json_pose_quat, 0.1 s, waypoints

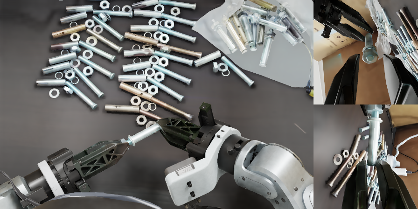R 270 -13 91, 38 79 -48, 49 27 83, 10. L 235 49 95, 60 -78 -15, 28 39 -88, 26. Camera 85 -19 759, 31 3 -95, 9 -100 0
{"right": {"position": [0.270, -0.013, 0.091], "rotation": [0.029, 0.325, 0.797, 0.508], "gripper": 0.010}, "left": {"position": [0.235, 0.049, 0.095], "rotation": [0.348, -0.068, 0.756, -0.550], "gripper": 0.026}}

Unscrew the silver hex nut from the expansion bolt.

{"right": {"rotation": [0.029, 0.324, 0.797, 0.509], "gripper": 0.000}, "left": {"position": [0.232, 0.047, 0.096], "rotation": [0.346, -0.060, 0.754, -0.555], "gripper": 0.007}}
